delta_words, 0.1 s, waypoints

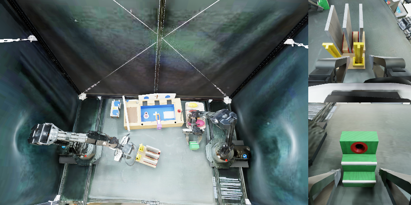R 316 1229 255, 2 50 -87, -100 0 -2, 64. L -104 1103 162, 67 71 -23, -32 -1 -95, 38. Camera 1249, 2 90 43, 100 -3 0

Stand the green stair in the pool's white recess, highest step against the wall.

R right 1 tipaway 0 close 53 L right 1 up 1 tipaway 0
